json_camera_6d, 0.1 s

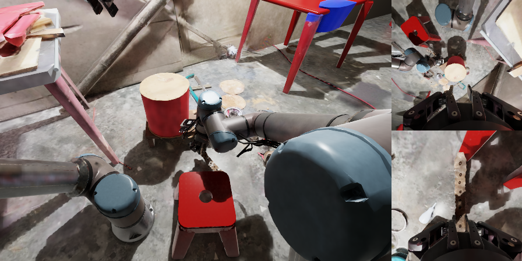R 24 86 843, -7 59 81, -85 39 -36, 25. L -216 -290 450, 19 29 94, -91 -31 28, 40. Camera 733, 0 -68 -73
{"right": {"position": [0.024, 0.086, 0.843], "rotation": [0.529, 0.707, -0.469, -0.845, 0.393, -0.361], "gripper": 0.025}, "left": {"position": [-0.216, -0.290, 0.450], "rotation": [-0.369, 0.906, -0.208, -0.910, -0.306, 0.279], "gripper": 0.040}}

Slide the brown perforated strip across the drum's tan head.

{"right": {"position": [0.028, 0.070, 0.826], "rotation": [0.545, 0.709, -0.447, -0.836, 0.415, -0.360], "gripper": 0.000}, "left": {"position": [-0.216, -0.290, 0.450], "rotation": [-0.370, 0.906, -0.206, -0.909, -0.307, 0.280], "gripper": 0.040}}
